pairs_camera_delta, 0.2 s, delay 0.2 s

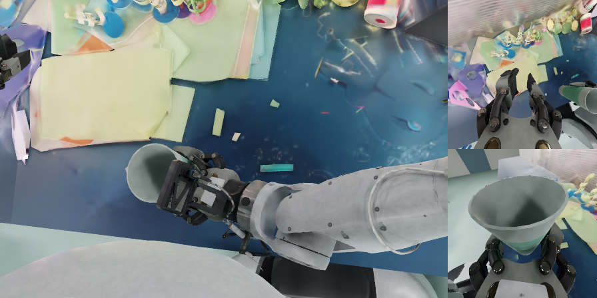R -85 44 819, -82 -24 51, 34 -93 11, 80. L -308 -140 777, 59 -49 64, 80 38 -46, 16. Camera 861, -33 -15 -93

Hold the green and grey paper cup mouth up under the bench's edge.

R: position x=+94 y=+22 z=-37 rotation rx=+2.4 ry=+2.2 rz=+9.2 grip=-2 | L: position x=+0 y=+0 z=+0 rotation rx=+0.0 ry=+0.0 rz=-0.1 grip=-1
